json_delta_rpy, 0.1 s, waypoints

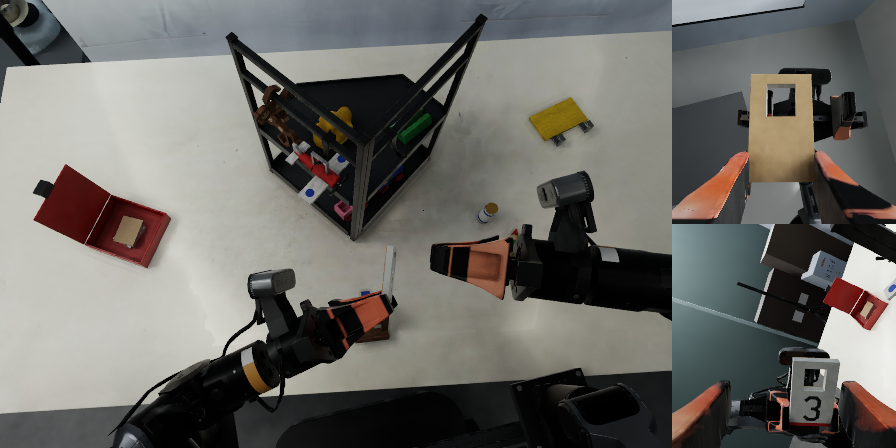R 184 -56 405, 25 95 -17, 28 -24 -93, 72. L 149 8 351, 31 -89 32, -28 24 93, 39. Camera 73 59 874, 31 -2 -95, -8 -100 -1

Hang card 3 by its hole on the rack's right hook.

{"right": {"position": {"x": 0.5, "y": -0.6, "z": 0.0}, "rotation": {"roll": -0.3, "pitch": 0.3, "yaw": -0.4}}, "left": {"position": {"x": 0.0, "y": 0.9, "z": 2.9}, "rotation": {"roll": -0.5, "pitch": -0.2, "yaw": 0.2}, "grip": 0.33}}
